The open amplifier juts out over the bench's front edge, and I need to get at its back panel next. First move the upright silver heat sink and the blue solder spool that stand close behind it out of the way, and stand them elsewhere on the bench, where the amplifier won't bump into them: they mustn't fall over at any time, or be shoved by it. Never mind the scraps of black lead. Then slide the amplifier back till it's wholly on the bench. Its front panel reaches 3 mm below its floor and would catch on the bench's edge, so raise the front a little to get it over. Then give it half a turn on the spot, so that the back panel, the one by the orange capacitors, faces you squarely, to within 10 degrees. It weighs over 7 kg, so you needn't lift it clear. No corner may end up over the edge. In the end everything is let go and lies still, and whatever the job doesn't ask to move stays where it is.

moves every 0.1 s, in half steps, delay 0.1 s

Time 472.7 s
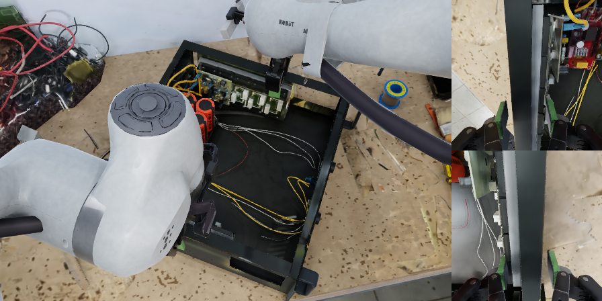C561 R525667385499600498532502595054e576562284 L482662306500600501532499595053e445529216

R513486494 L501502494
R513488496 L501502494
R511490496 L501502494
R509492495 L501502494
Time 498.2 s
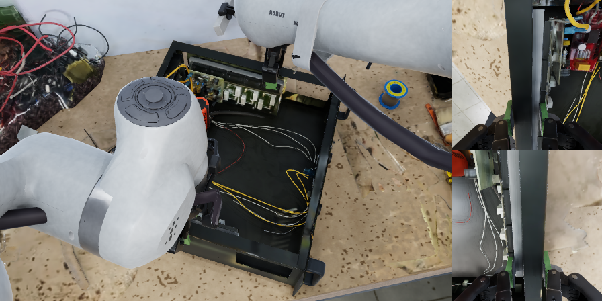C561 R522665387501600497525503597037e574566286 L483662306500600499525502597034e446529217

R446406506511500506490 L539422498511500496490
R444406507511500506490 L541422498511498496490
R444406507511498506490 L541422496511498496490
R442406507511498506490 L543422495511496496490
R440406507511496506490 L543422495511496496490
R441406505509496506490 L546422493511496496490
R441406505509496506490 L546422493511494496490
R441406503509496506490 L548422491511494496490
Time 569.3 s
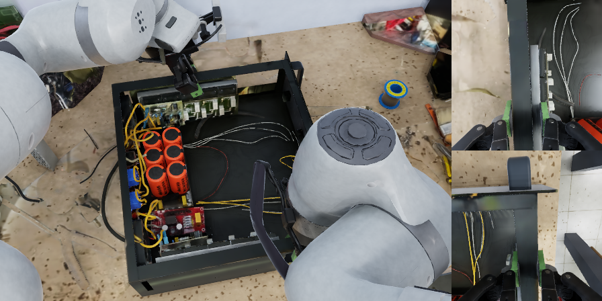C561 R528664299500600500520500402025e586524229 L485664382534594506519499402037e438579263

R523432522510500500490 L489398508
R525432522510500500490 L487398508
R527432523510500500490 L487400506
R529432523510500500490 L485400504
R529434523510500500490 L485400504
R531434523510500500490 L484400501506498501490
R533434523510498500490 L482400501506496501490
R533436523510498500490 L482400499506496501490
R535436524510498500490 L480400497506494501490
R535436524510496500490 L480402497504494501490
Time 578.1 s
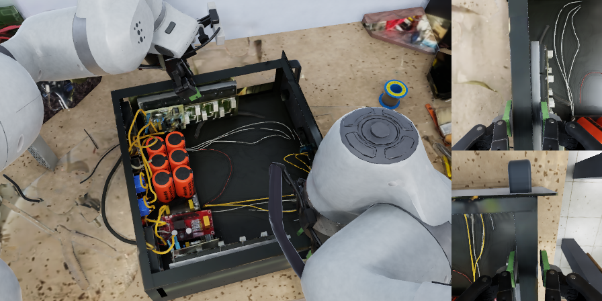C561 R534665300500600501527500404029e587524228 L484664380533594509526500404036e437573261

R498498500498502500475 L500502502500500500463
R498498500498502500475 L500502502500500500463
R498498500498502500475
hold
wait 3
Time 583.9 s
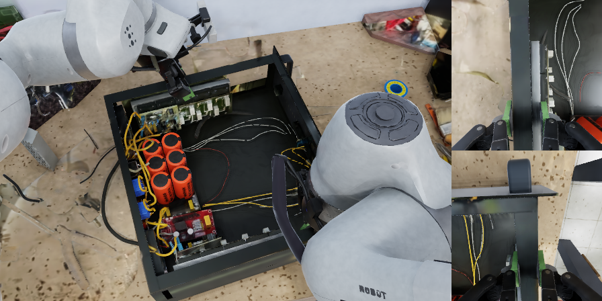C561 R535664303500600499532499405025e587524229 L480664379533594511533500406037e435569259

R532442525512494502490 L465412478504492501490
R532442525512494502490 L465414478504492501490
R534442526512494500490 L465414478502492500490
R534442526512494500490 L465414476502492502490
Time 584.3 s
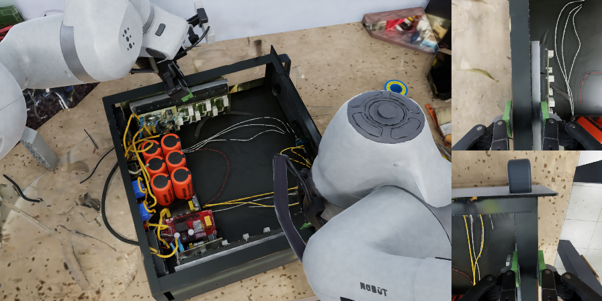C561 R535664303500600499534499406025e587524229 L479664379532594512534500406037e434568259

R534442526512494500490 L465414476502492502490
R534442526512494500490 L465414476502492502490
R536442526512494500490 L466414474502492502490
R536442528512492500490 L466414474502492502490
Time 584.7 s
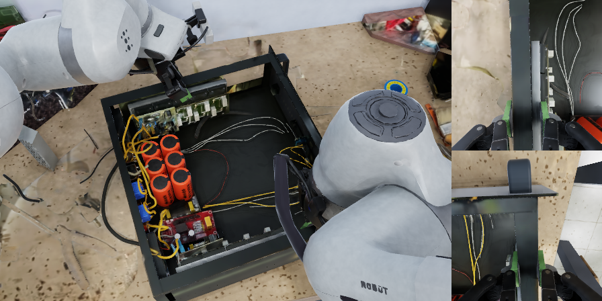C561 R535664303500600499535499406025e588524229 L479663378532594513536500407037e434567258

R536442528512492500490 L466414474502492500490
R536442528512492500490 L468414473502492500490
R536442528512492500490 L468414473502492500490
R536442528512492500490 L468414473502492502490
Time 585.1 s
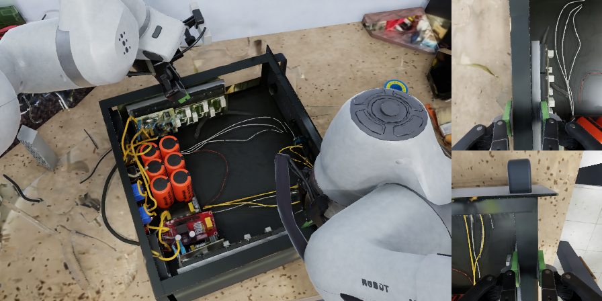C561 R536664304500600499536499407025e588524229 L478663378532594513537500407037e434566258

R536442528512492500490 L468414473502492502490
R538442528512494500490 L470414473502492502490
R538442528512494500490 L470414473502492500490
R538444528512492500490 L470414471502492500490
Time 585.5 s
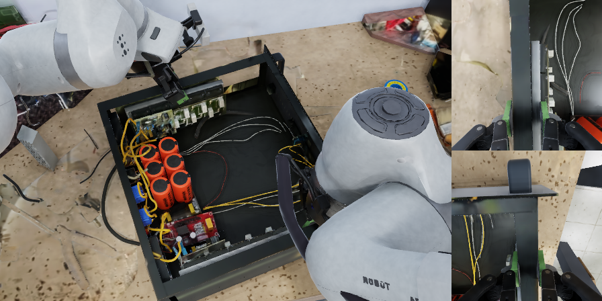C561 R536664304500600499538499407025e588524229 L477663377532594514539500408037e433565257

R538444528512492500490 L470414471502492500490
R538444528512492500490 L470414471502492500490
R538442528512492500490 L470414471502492500490
R536442528512492500490 L472414471502492502490
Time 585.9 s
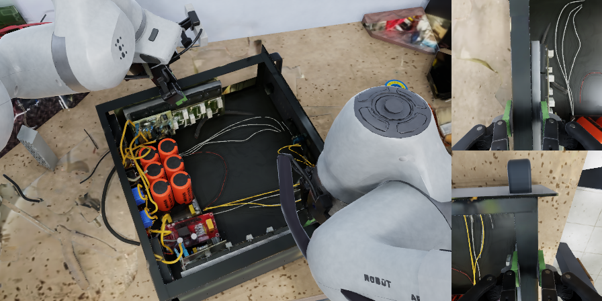C561 R537664305500600499539499408025e588524229 L476663377532594514540500409037e433564256

R533454519510494500490 L480430474500494502490
R528466513508496499490 L487446478
R525474506506498499490 L493458479500498500490
R522482501 L497468481
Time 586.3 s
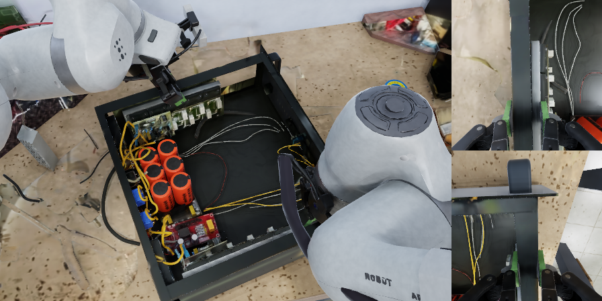C561 R537664305500600499540499408025e588524229 L476664376531594515541501409037e433563256

R518484499 L499474482
R516480501506498499490 L497472483
R514484498 L501478484
R513488494 L503484484
R513492492504498499490 L504490485498500500490
R512496490 L506496485
R510500487 L508500485
R508502487502500498490 L510504485
R508502487 L510504485
R508502487 L510504485
R508502487 L510504485
R508502487 L510504485
R508502487 L510504485
R508502487 L510504485
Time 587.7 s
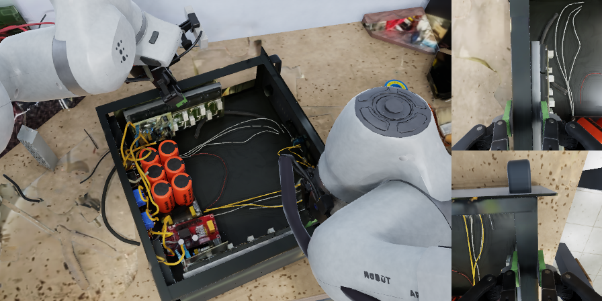C561 R537665305500600498540499408025e588524230 L476664376531594515541501409037e433563256

R508502487 L510504485
R508502487 L510504485
R510502487 L510504485
R510502487 L510504485
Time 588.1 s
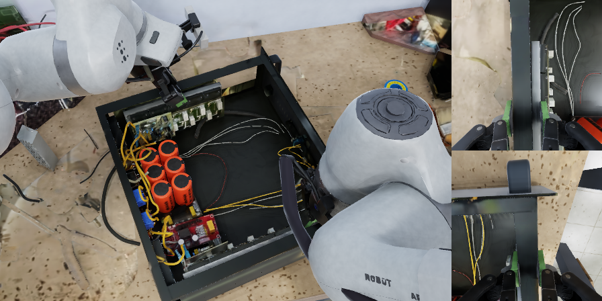C561 R537665305499600499540499408025e588524230 L476664376531594515541501409037e433563256

R510502485 L510504485
R510502485 L510504485
R510502485 L510504485
R503498494 L507496495498502500490
R495492503502500498490 L503488505500504500490
R495488505 L503482507
R495484507 L505476509
R494480509504500499490 L502470511
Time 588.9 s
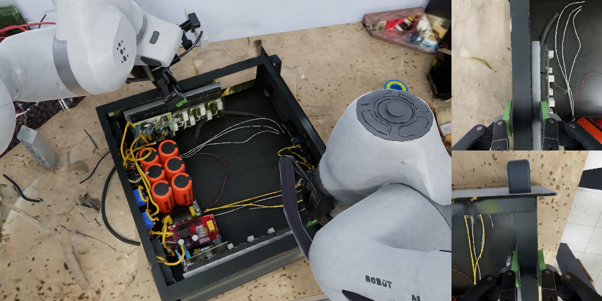C561 R537665305499600499539500408025e588524230 L476664376531594515541501409037e433563256

R496476512 L500464510502502498490
R498472514 L500458512
R497468516 L498452512
R499464518506500499490 L496446514
R501460520506500499490 L494442513
R502456523506500499490 L494436515
R502452525508500499490 L492430515
R504448525508500499490 L489424517504502499490
R506444527508500501490 L489418517
R505440529510500502490 L487412518
R507436532510500502490 L485406518
R509436532510500500490 L483408518
R511436532510500500490 L479408515
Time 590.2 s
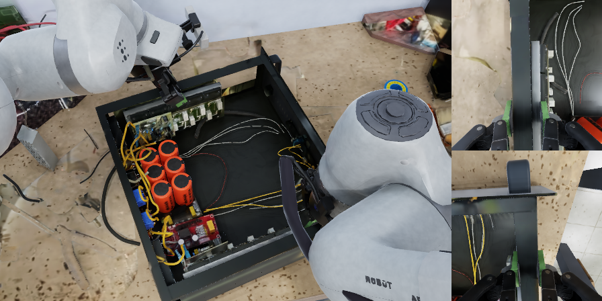C561 R537665305500600499539500408025e588524230 L476664376531594515541501409037e434563256

R513436532510502500490 L478410513
R515436533510502500490 L476410512
R517436533510502500490 L474410510
R517436533510502500490 L474410510
R519436535510502500490 L472410508
R521436536510502500490 L471410505
R521436536510500500490 L471410503504500501490
R522436538510500500490 L469410503
R524436538510498500490 L469410501
R524436538510498500490 L468410499
R526436541510496500490 L466410499504498501490
R528436541510496500490 L466410497
R528436541510494500490 L464410494504496501490
R530436543510494500490 L463410492504494501490
R532436544510492500490 L463410492504494501490
R532436544510492500490 L461410490504492501490
R533436546510492500490 L461410488504492501490
R533436546510490500490 L461410488504492501490
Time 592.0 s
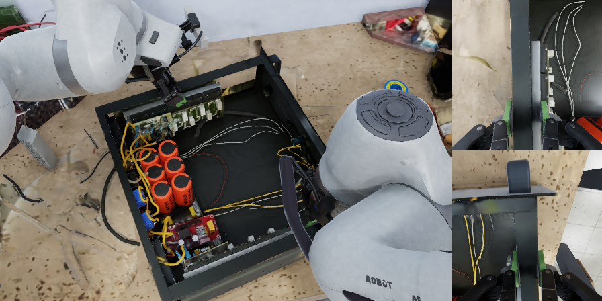C561 R537665305500600499540500408025e588524230 L476664376531594515542501409037e434563256

R535436546510490500490 L461410488504492501490
R535436546510490500490 L462410486504492501490
R535436548510490500490 L462410486504492501490
R535436548510490500490 L462410486504490501490
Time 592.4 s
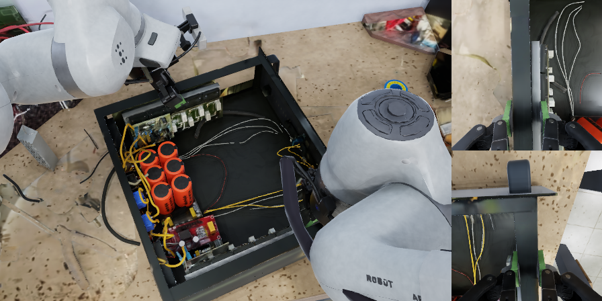C561 R538665305500600499541500409025e588524230 L475664375531594515543501410037e433562255

R537436548510490500490 L464410486502490500490
R537436548510490500490 L464410486502492500490
R537436548510490500490 L464410486502492500490
R537436550510490500490 L464410486504492501490
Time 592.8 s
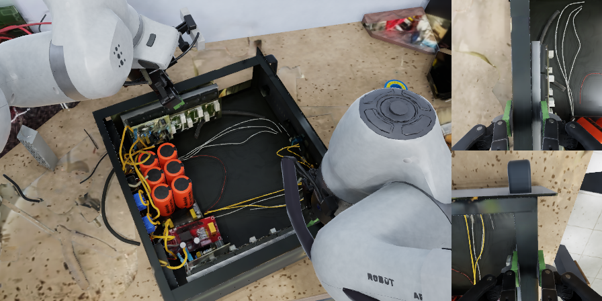C561 R538665305500600499543500410025e588524230 L475664374531594516544500410037e433561255

R537436550510490500490 L464410484504490501490
R537436550510490500490 L464410484504490501490
R537436550510490500490 L464410484504490501490
R537436550510492500490 L466410484504492501490
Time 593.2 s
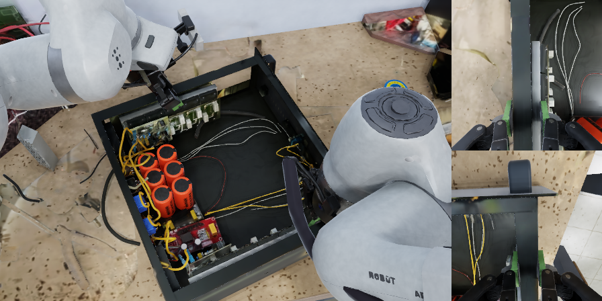C561 R539665305500600499545500410025e588524230 L474664374530594516546500411037e433560254

R536436552510492500490 L466410484504492501490
R538436553510492500490 L466410484504492501490
R538436553510490500490 L466410484502492500490
R538436553510490500490 L466410484502492502490
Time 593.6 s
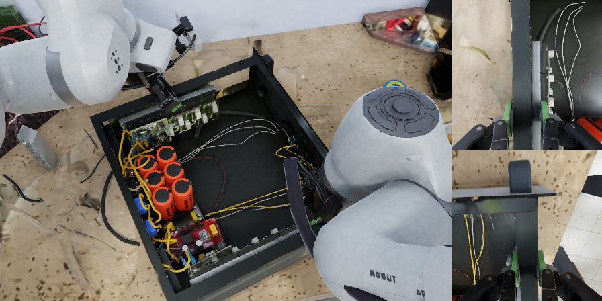C561 R539665306500600499546500411025e588524230 L473664373530594517548500412037e433559253

R538436555510490500490 L468410485504492503490
R538436555510490500490 L468410485504492501490
R538436555510490500490 L468412485504492501490
R538436555510490500490 L468412485504492501490
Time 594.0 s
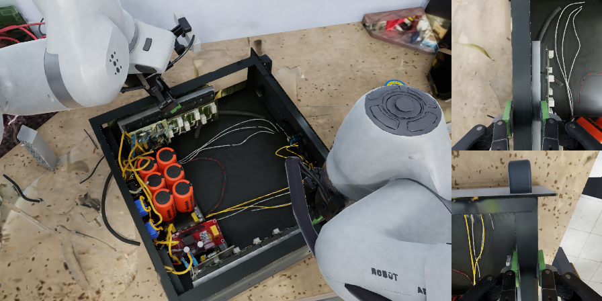C561 R540665306500600499547500412025e588524230 L473664372530594517549500413037e433558253

R538436555510490500490 L468412485504492501490
R538438555510490500490 L468412485504492501490
R538438557510490500490 L468412483504492501490
R538438557510490500490 L468412483504492501490
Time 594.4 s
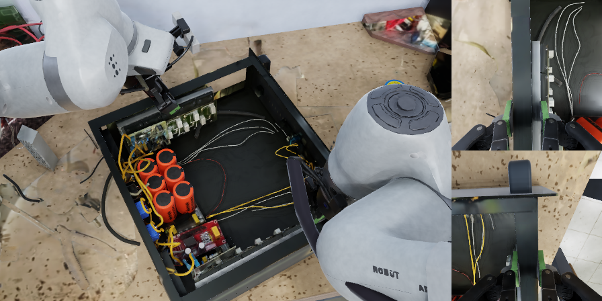C561 R540665306500600499549500413025e588524230 L472664371530594517550500414037e433557252

R538438557510490500490 L468412483504492501490
R538438557510490500490 L470412483504492503490
R538438557510490502490 L470412483504492503490
R538438557510490502490 L470412483504492503490
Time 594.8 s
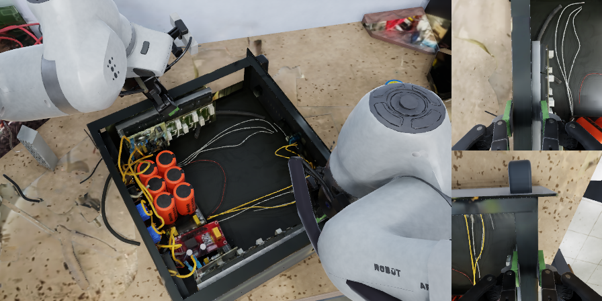C561 R541665306500600499550500414025e588524230 L472664370529594518552500415037e433556251

R535438558510490502490 L470412483504492501490
R535438558510492502490 L470412485504492501490
R531448549510494500490 L476426488504494501490
R524460540508496499490 L483442493
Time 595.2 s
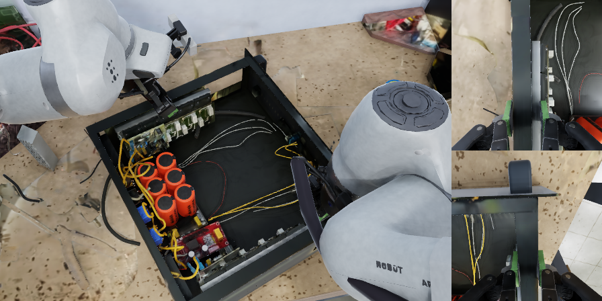C561 R542665307500600499552500415025e589524230 L471664369529594518553500415036e433555251

R521470534506496499490 L487454494502498500490
R518476527504496499490 L490464496
R516482525 L492472497
R517482523 L492472497
R515488521 L494478499
R513492518502498498490 L496484499
R512496514 L498488500502500500490
R510500512 L500494500
R509504509 L502500500
R509506508 L502502500
R509506508
R509506508
R509506508
R509506508
R509506508
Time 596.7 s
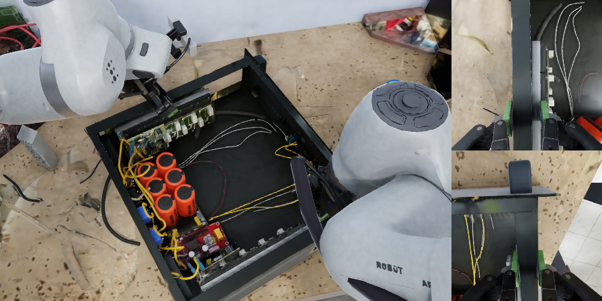C561 R542665307500600499552500415025e589524230 L471664369529594518554500416036e433555251

R509506508
R507506507
R507506507
R507506507
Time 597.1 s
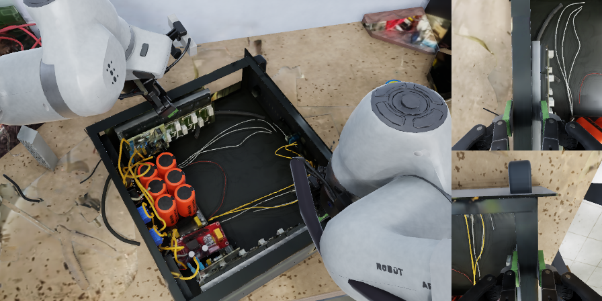C561 R542665307500600500552500414025e589524230 L471664369529594518554500416037e433555251

R507506507
R507506507
R507506507
R507506507
R501500506500500498490 L502494502500504500490
R495496503500504500490 L501488506500506500490
R495490505 L503480509502506500490
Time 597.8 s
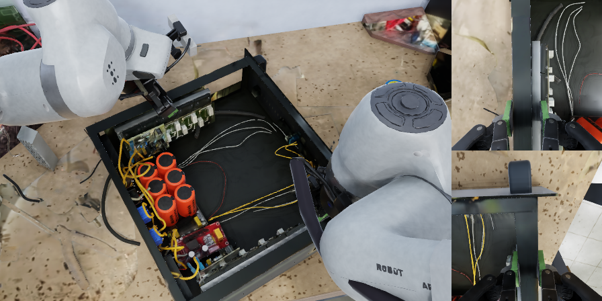C561 R542665307500600500552500414025e589524230 L471664369529594519554500416037e433555251

R495486507502502500490 L502474511502506500490
R494482509 L500468510502506500490
R496478514 L500464512504506501490
R497474516504504501490 L498458514504506501490
R497470518 L496452514504506501490
R499464520506504501490 L496446515504506501490
R500460524506504501490 L493440517504504501490
R500456526508504503490 L491434517506504501490
R502452529508504503490 L489428518506504501490
R503448533508504503490 L489422518506504501490
R503442535510504504490 L487418520506504501490
R504438537510504504490 L484412522508504501490
R504434541510504504490 L484406522508504501490
R506434541510504504490 L482406521508504503490
R508434542510504504490 L479406519508504503490
R509434542510504504490 L477408519508504503490
R511434544510504504490 L475408516506504503490
R513434545512504504490 L475408516506504503490
R513434547512504504490 L473408514506504503490
R515434547512504504490 L473408514506504503490
R516434549512504504490 L472408512506504503490
R516434551512502504490 L472408512506504503490
R518434551512502504490 L470408509506502503490
R520434554512500504490 L470408507506502503490
R519434556512500504490 L468408507506500503490
R521434556512498504490 L469408505506500503490
R521434558512498504490 L467408505506498503490
R523434560512496504490 L467408503506498503490
R525434561512496504490 L465408501506498503490
R524434563512496504490 L465408501506496503490
R526434563512494504490 L464408498506496503490
R526434565512494504490 L464408498506494503490
R528434567512492504490 L464408496506494503490
R528434567512492504490 L462408496506492503490
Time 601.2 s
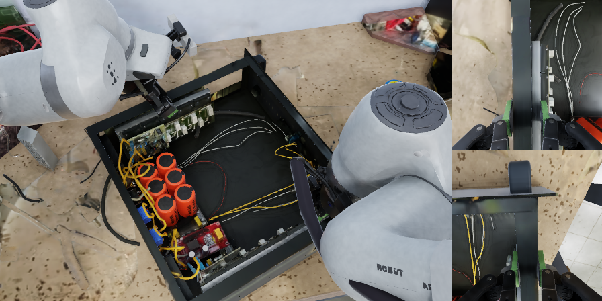C561 R542665307500600500552500415025e589524230 L471664369529594519554500416037e433555251

R528434567512492504490 L462408494506492503490
R528434567510492504490 L462408494506492503490
R526434567510492504490 L462408494506492503490
R526434567510492504490 L462408494504494503490
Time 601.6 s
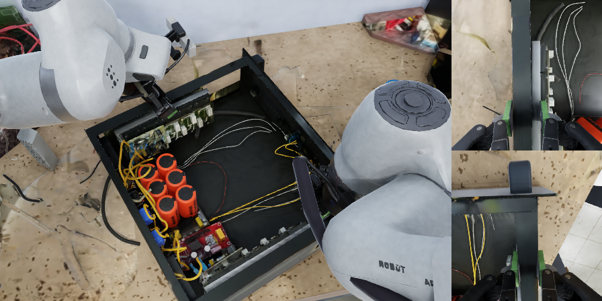C561 R543665308500600500554500416025e589524230 L471664369528594520555501417037e433554250

R526434567510492504490 L462408494504494503490
R526434567510492502490 L462408494504494503490
R526434567510492502490 L462408494504492503490
R525434569510492502490 L462408494504492503490
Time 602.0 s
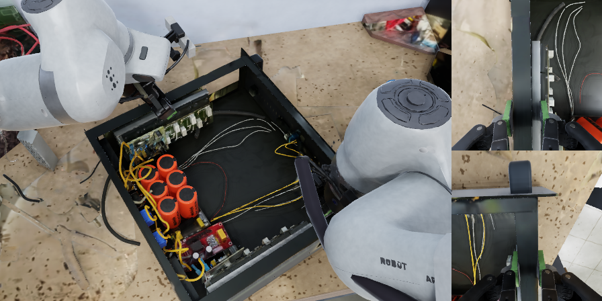C561 R543665308500600500555500417025e589524230 L471664368528594520556501417037e433554250

R525434569510492502490 L462408494504492503490
R525434569510492502490 L462408494506492501490
R525434571510492502490 L463408492506492501490
R525434571510492502490 L463408492504492501490
